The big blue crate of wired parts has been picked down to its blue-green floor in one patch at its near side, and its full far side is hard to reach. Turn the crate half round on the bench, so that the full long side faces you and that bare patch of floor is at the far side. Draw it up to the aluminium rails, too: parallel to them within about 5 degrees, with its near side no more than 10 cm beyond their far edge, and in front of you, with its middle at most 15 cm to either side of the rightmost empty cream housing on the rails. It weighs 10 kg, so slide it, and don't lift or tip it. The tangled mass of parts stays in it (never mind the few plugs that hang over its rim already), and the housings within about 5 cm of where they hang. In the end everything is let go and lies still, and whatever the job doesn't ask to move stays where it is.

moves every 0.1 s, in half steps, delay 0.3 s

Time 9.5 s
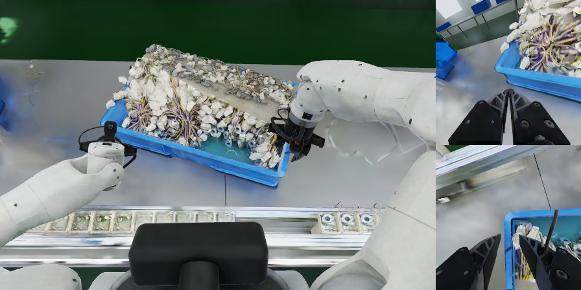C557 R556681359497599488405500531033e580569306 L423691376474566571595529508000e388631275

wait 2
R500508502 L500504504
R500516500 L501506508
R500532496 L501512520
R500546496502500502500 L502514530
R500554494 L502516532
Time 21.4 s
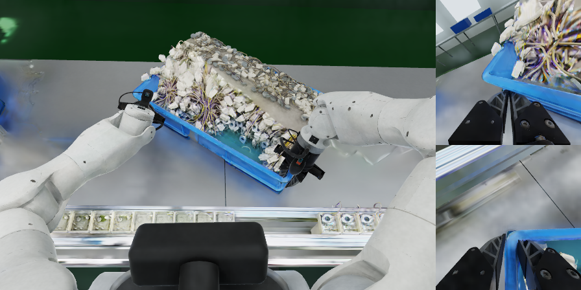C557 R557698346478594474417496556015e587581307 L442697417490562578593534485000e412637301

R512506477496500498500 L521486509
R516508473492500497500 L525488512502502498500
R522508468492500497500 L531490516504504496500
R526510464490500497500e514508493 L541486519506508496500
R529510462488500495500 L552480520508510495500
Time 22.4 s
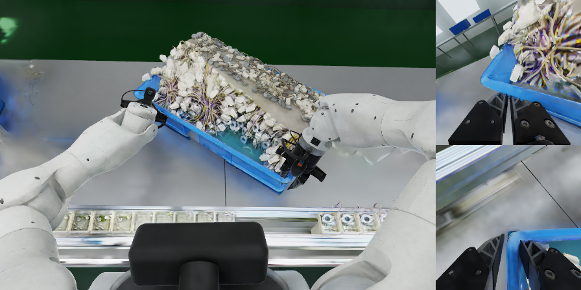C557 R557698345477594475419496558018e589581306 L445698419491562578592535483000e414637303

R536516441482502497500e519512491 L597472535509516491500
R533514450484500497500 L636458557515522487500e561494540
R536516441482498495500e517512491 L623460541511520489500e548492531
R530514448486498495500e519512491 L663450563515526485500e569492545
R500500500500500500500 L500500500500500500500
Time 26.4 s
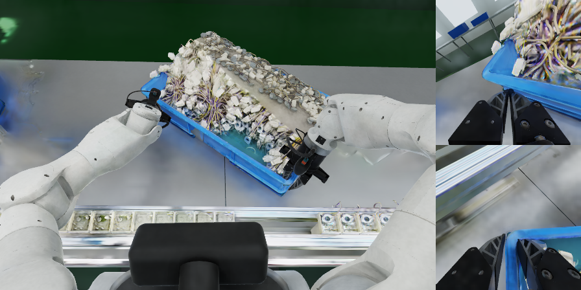C557 R558696344472592472422495563016e591582305 L448699421493560579591536481000e417638304

R509506483498496498500 L523486506
R511506481 L523488506502502498500
R516508477494498496500 L527490510504504498500
R520508473492498497500 L531490514504504498500
R524510470490498497500 L541486517506508496500
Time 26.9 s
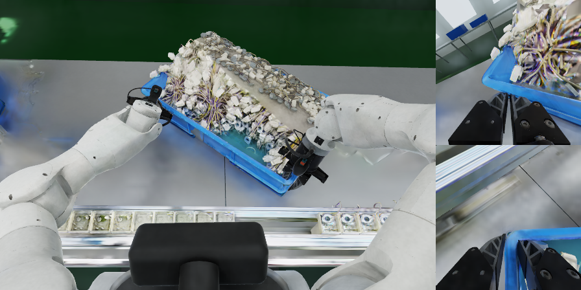C557 R558697344474592472421496562016e590582306 L450696422495560580591535480000e417637304

R528510468488498497500e514514495 L558480522508510493500e521496515
R530510468488498495500e516516493 L558480520508510493500
R535510455483498493500e518516493 L591472540511516491500e542496525
R537512451483498493500e516512493 L593476534509516491500e540494525
R544512443479498493500e519516491 L605470539511518491500e548494527
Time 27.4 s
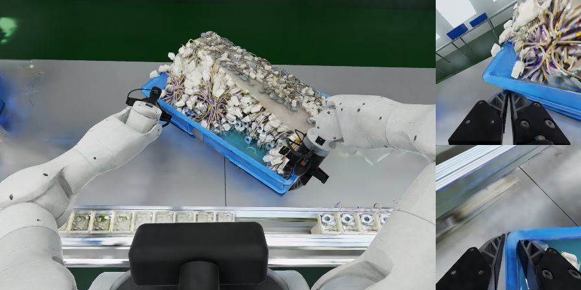C557 R559697343473592471422496562017e590583306 L450697422494560580591537479000e417637304

R550514442480502495500e523518486 L615468540512520493500e554494530
R557514430475500494500e529520484 L601476535510516495500
R561518424475500494500e533522482 L640466554513522489500e575492539
R500500500500500500500 L500500500500500500500
R500500500500500500500 L500500500500500500500
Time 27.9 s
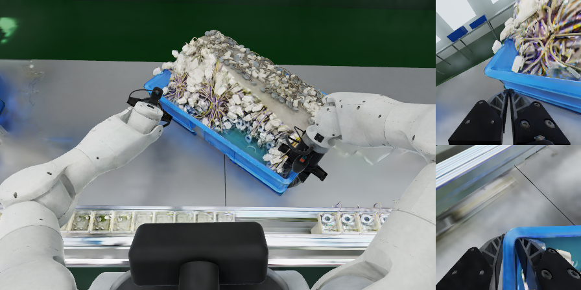C557 R558696344472591470422497563017e590584306 L453698425495558582589539477000e418637305

R522506466492498497500 L493498490
R515504483 L479502493
R507502491
R507504491
R507504491
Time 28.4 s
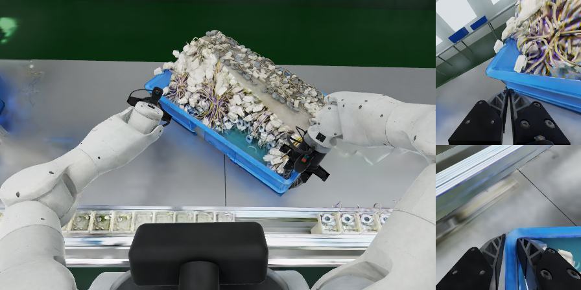C557 R559696344472591470422497563016e591584306 L449699423492559580589540479000e419637306

R507504491
R507502491
R496506496 L504496506
R488510501 L513490515502502498500
R490508503 L513490515
R500506496498498498500 L513488511502502498500
R507506485 L519488507500502496500
R511506483498498498500 L521488507502502496500
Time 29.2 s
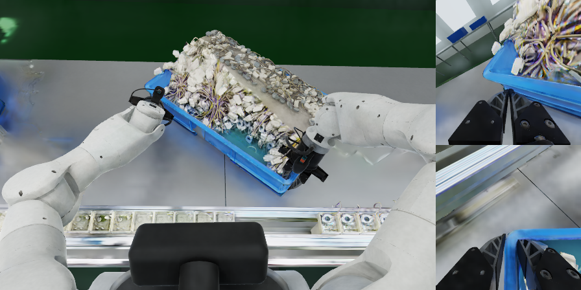C557 R558697344473591469422498563015e590584307 L451698424494559581589539478000e420637306

R511508479 L521488507502504496500
R516508475494500496500 L527490510502504496500
R520510471492500497500 L537488513504506496500
R524510468490500497500e516514493 L549484515506510496500
R526510464488500497500e519516491 L570478523510514493500e527496516
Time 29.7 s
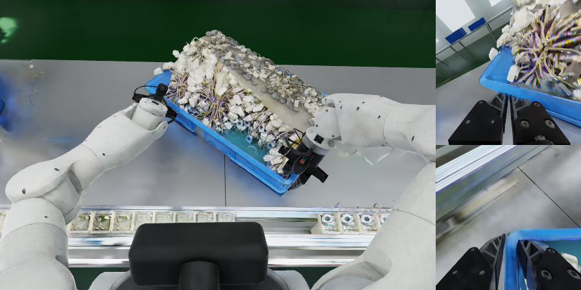C557 R558697344472591470422497563017e591584306 L454697425496559580590537477000e421637307

R525510462488498497500 L576476527510514493500e531494518
R525512460488498497500 L574478525508514493500
R527512460486500495500 L605468539513520489500e546492525
R533512456484500495500 L590476526510518493500
R533514456486498497500 L640464546515526489500e564490532
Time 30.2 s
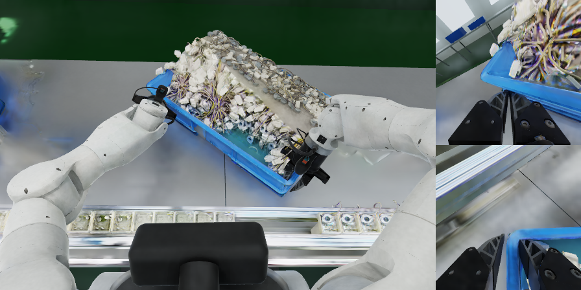C557 R559697343471591469424497565020e593585305 L454698426495559581589539477000e421637307

R500500500500500500500 L500500500500500500500
R500500500 L500500500500500500500
R502502496 L485500493
R504502496 L475504494
R504502494
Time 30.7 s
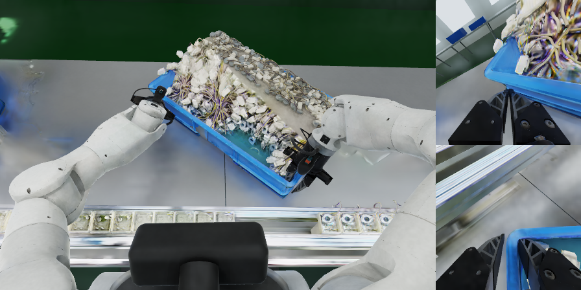C557 R560697342469590468425498566017e594586304 L453699425495559581589540477000e422638307

R504502494
R504502496
R504502494
R494502498 L508492499
R488502503498498498500 L520486499502502498500
R484504507 L526482502
R494504498498496500500 L524484504502502496500
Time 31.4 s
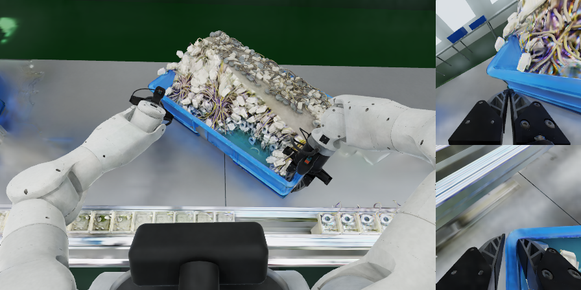C557 R560697342469590468425498566017e594585304 L450700424492560580589541478000e421637307

R501506484 L524486504502504496500
R505506480498496498500 L524486504504504496500
R506506477 L525486506504504496500
R508506475 L531488510504506498500
R512508471494498500500 L535490514504508498500
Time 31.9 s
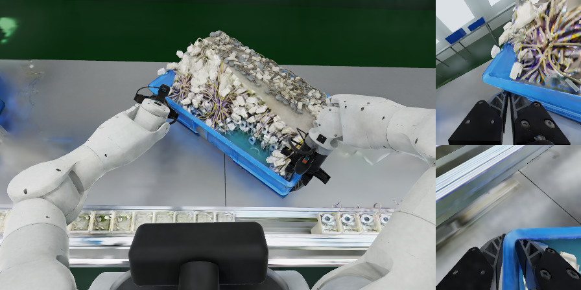C557 R560697342471590467424499565015e592586305 L456697424496559581589539477000e422637307

R516508469490498499500 L549486517506510496500
R520508467488498499500 L570480521508514493500e527494514
R522508466490498499500e514514493 L576480521508514493500e529494516
R524510464488496497500e514514493 L572478521508516493500
R531512456486496495500e515516491 L619468542515524487500e552492526
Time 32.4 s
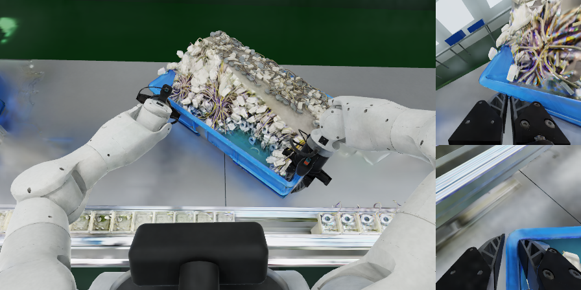C557 R560697342470590468425498566018e594586304 L457698425496558581589539476000e423637308

R531512458486500497500 L594476527510518493500
R535514453486496495500e512512493 L636464547515526487500e562490532
R535512459486498495500 L627466531511522489500e554490526
R532514466488498495500 L660462549515528485500e575488535
R531514462488498495500 L614468526509520491500
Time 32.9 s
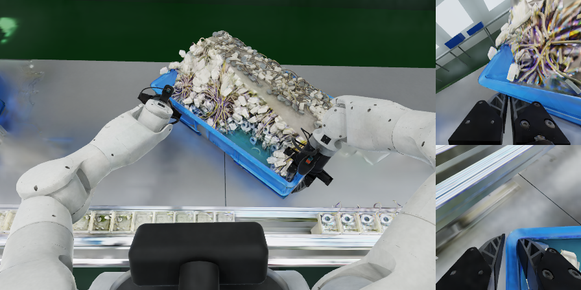C557 R561697341468589467426498567018e595587304 L455699426495558581587542476000e425638309

R530516466490496495500 L655460541513528485500e570488531
R534516464488496495500 L616468522507520491500
R541518455485496493500e510516495 L655458535511526485500e570486529
R537516457485498493500 L618466520507520491500
R533516462487496493500 L673454536511528487500e578484531
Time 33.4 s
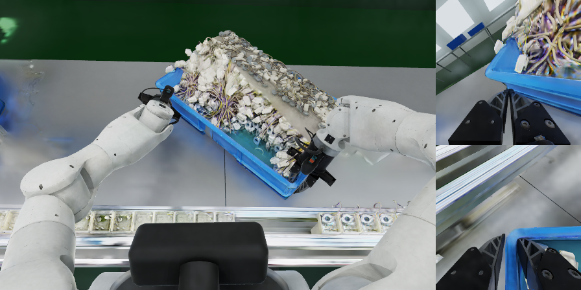C557 R562696341466587465427498568017e596588303 L459699429497556583586543474000e427638309

R500500500500500500500 L500500500500500500500
R500500500500500500500 L500500500500500500500
L492498495
L474502496
hold
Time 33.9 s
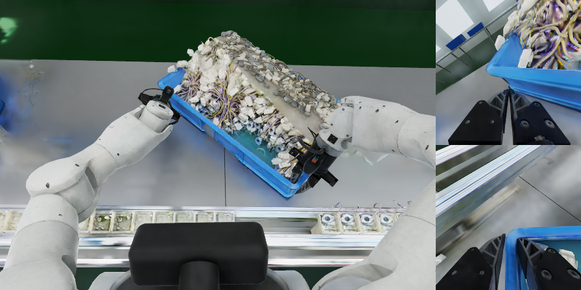C557 R563696340465587465428499569016e597589303 L458701429497556583586544474000e428638310

hold
hold
hold
R494502498 L508494497
R492506499 L520486497500502498500
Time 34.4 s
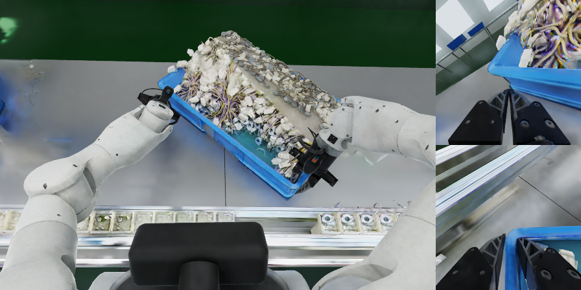C557 R563696340465587465428499569016e597589303 L456701429495556582586545475000e427638309

R490508499 L528480496
R488508499500498498500 L526478498502502498500
R495506490 L526480502504504496500
R503506482498496500500 L526486504502504496500
R505506480 L524488504502504496500
R504508478498496498500 L526486504502504496500
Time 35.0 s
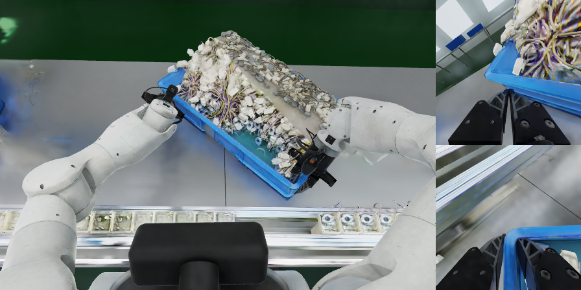C557 R563697340466588465428500569015e596589303 L461698428497556583586543474000e427638309

R508508473496496498500 L525488506502506496500
R510508471494496498500 L531488508504508496500
R514510469492496497500 L535488510506508496500
R516510467492496497500 L543486511506510494500
R518510467490494497500 L549484511505512492500
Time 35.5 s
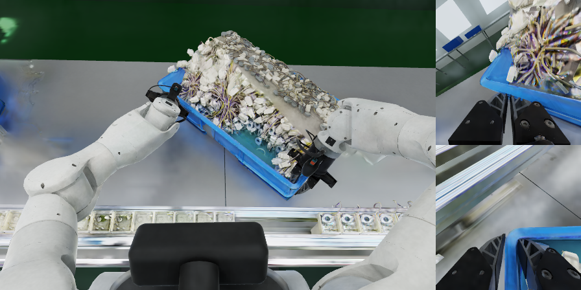C557 R563697340467588467427498569016e597588302 L465697428500556583587541472000e428637310

R520510467490494495500 L559480510507514489500e513496507
R522510466490494495500 L574478519507516489500e525494512
R524510466488496497500 L563482516506512496500
R524510464488496497500 L598472527509518491500e546492521
R526512464490496495500 L576478519506514494500
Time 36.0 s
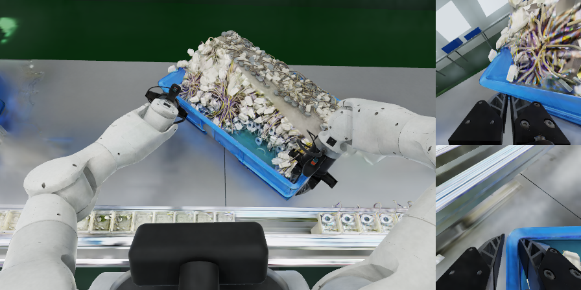C557 R563697340467588466427499569019e597588302 L462698428500556583586542472000e428637310

R526512466490496495500e510512493 L600470527509518491500e547490519
R528512464488496495500 L594470519508516493500e539492517
R528514464488496497500 L631464533511522489500e564488526
R528514466490496495500 L591470518508516493500
R528514466490496495500 L637460534511524489500e568488527
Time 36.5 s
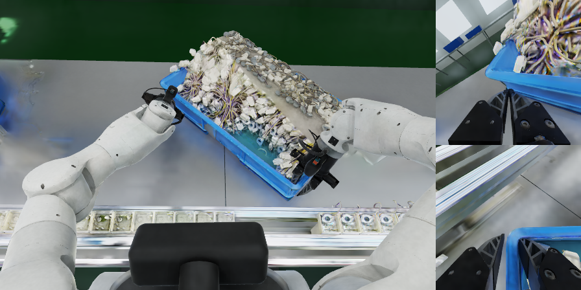C557 R564697339465587465428499569019e598589302 L463699429501555583586543471000e427638309

R500500500500500500500 L500500500500500500500
L500500500500500500500
R502502496 L494498494
R504502496 L482502497
R504502496
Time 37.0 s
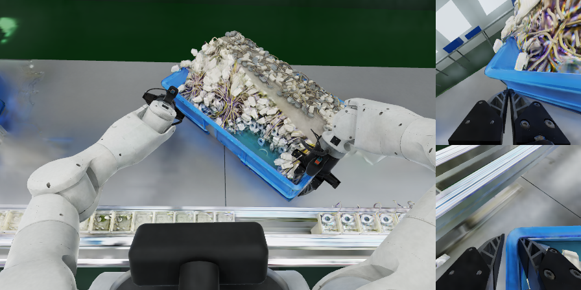C557 R565697339464586464428499570018e598590302 L462700429500555583585543471000e429638310

R504502496
R504502496
R504502496
R504502496
R504502496
R504502496
R496502498 L510492497
R488502501 L520484499500502498500
R484504505498498498500 L524480500
R494504496 L522480504502502498500
